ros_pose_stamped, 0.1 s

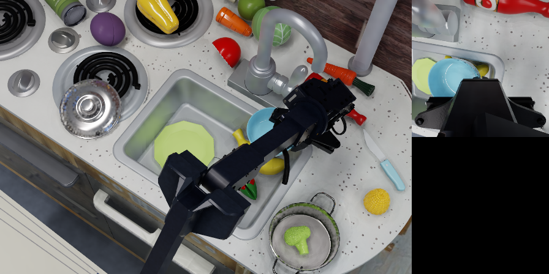R 382 -18 116, -1 22 -98, 14 -97 -22, 4. Camera -22 -142 953, 36 25 -90, 57 -82 0
pose: {position: {x: 0.3818, y: -0.0182, z: 0.1160}, orientation: {x: -0.991, y: -0.073, z: -0.003, w: 0.109}}
gripper: {position: 0.0044}

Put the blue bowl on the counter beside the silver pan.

pose: {position: {x: 0.4024, y: -0.0838, z: 0.1163}, orientation: {x: -0.992, y: -0.064, z: 0.009, w: 0.104}}
gripper: {position: 0.0000}
